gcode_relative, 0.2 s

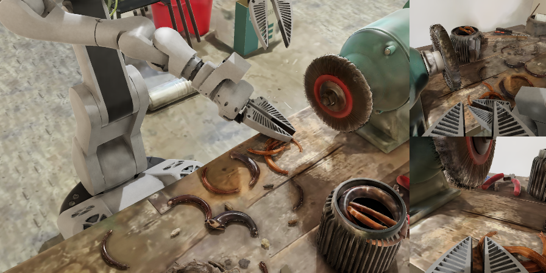R 540 130 15, 83 42 -38, 45 -89 0, 15. L 430 174 180, 74 -37 -56, -45 -89 0, 39. Base. Camera 1091 -493 770, -59 43 -69, 58 81 0

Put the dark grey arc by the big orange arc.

T1 G91 G1 X-0.6 Y0.7 Z5.7 A-0.3 B0.1 C0.2 S19.3
T2 G91 G1 X0.0 Y0.0 Z0.0 A0.0 B0.0 C0.0 S40.2
